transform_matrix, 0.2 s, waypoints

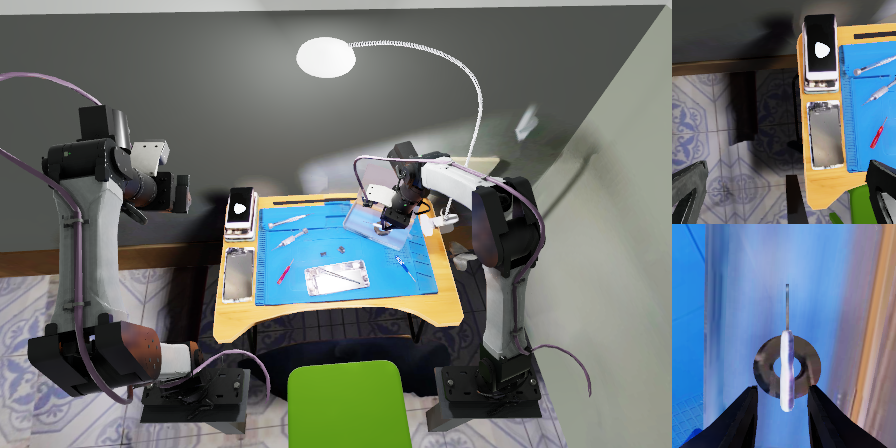R 397 -124 48, 7 25 -97, 94 -34 -2, 28. L 279 351 292, 45 -2 -89, 0 -100 2, 90. Camera -179 45 891, 56 -3 -83, -2 -100 3
right matrix: 0.335 0.939 0.071 0.397 0.906 -0.342 0.249 -0.124 0.258 -0.019 -0.966 0.048; gripper: 0.028
left matrix: 0.893 -0.003 0.450 0.279 0.007 -1.000 -0.021 0.351 0.450 0.021 -0.893 0.292; gripper: 0.090

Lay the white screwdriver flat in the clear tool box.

right matrix: 0.343 0.938 0.039 0.390 0.911 -0.343 0.229 -0.124 0.229 -0.043 -0.973 0.027; gripper: 0.027
